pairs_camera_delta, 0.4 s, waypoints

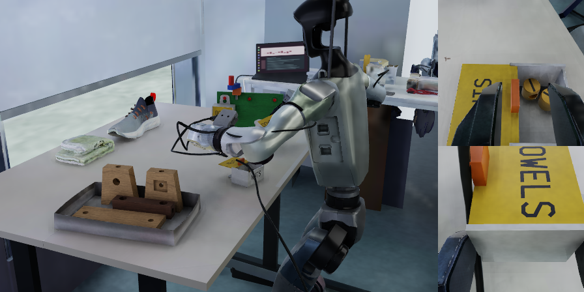R 192 -72 1625, -75 66 -5, -60 -64 48, 56. L 52 12 1355, 57 22 79, 77 17 -61, 24. Camera 549, 0 -94 -33

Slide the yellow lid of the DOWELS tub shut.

R: position x=-13 y=-29 z=+21 rotation rx=+16.4 ry=+6.6 rz=+9.5 grip=-40 | L: position x=-8 y=-2 z=-2 rotation rx=+0.8 ry=-0.9 rz=+0.8 grip=-1
